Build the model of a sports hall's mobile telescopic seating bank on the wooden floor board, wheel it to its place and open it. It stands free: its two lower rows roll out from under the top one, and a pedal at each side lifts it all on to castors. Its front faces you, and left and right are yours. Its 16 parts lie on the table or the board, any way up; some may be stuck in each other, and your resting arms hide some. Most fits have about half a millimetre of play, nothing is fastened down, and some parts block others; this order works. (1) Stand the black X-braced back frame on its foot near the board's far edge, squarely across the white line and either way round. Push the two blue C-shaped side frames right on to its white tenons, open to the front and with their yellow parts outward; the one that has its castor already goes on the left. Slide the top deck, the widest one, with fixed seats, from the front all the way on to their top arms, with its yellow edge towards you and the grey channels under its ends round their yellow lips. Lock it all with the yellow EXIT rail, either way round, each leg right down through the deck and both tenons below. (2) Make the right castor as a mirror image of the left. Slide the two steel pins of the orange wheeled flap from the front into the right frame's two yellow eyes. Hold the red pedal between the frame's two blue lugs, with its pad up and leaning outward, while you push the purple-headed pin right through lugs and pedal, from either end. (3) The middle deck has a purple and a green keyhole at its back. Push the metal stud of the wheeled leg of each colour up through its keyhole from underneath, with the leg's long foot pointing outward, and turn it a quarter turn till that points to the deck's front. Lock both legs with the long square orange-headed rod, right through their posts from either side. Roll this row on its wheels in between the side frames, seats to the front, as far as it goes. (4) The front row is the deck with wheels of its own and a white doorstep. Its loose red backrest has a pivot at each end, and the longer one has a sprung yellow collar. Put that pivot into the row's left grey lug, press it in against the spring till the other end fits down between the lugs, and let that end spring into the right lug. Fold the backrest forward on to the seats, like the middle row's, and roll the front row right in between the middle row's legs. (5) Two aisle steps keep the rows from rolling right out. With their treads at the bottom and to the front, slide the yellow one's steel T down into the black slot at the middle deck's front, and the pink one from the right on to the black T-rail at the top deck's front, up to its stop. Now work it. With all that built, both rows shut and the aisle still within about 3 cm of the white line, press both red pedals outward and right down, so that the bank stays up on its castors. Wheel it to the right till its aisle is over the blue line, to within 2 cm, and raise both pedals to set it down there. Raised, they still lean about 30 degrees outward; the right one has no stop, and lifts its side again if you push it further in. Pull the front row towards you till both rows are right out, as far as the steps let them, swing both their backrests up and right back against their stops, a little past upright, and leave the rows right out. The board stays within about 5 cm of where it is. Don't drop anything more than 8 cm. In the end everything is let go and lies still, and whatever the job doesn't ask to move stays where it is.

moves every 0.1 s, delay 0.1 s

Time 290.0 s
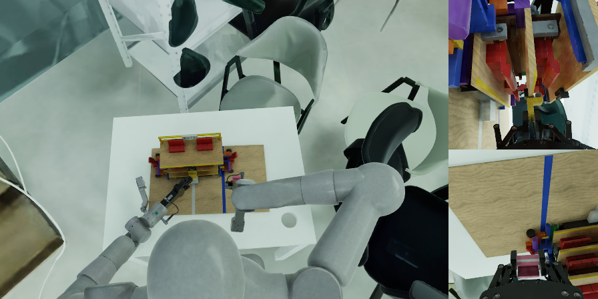C567 R510791340494590543400494500029e585695307 L468800348568498573501400497007e394757241

R495495507505495495490
R495496506505496496490
R497497503503498498490
Re495494502
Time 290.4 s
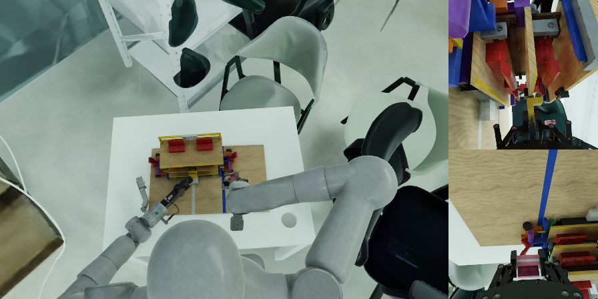C567 R508790342496587549400499494029e581692310 L468800348569498573501400497007e394757241

Re497494501
hold
hold
hold
